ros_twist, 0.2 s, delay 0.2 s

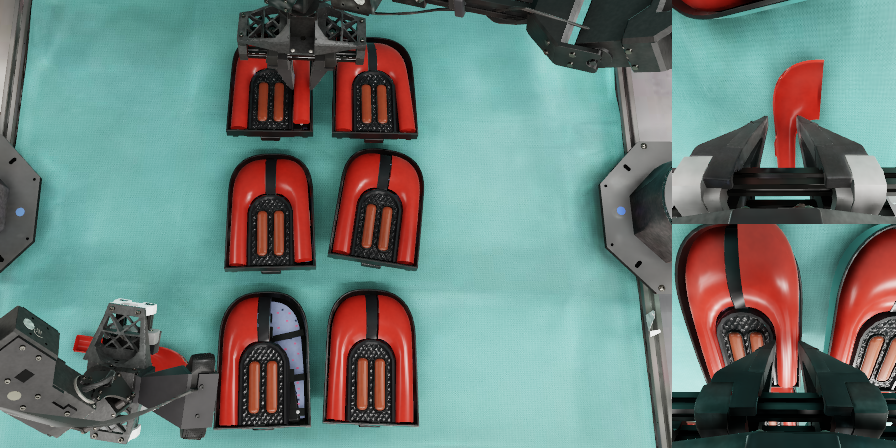R 175 28 66, -17 4 -99, -1 -100 -4, 19. L -180 215 25, 24 -5 -97, -96 13 -24, 26. Camera -192 -10 791, 23 -1 -97, 1 -100 1

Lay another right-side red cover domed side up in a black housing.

right_twist: {linear: {x: -0.010, y: -0.002, z: 0.002}, angular: {x: 0.00, y: 0.00, z: 0.00}}
right_gripper: {position: 0.000}
left_twist: {linear: {x: 0.003, y: 0.001, z: 0.000}, angular: {x: 0.00, y: 0.00, z: 0.00}}
left_gripper: {position: 0.026}
